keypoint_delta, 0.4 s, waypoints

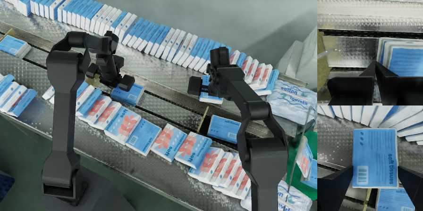R 196 771 471, 5 93 38, 98 2 -17, 77. L -187 840 538, 0 100 -3, 92 -1 -40, 0. Camera 864, 0 88 48, 100 0 0

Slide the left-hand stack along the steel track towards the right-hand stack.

R482509515528501512510499480 L500495500501499500501499500
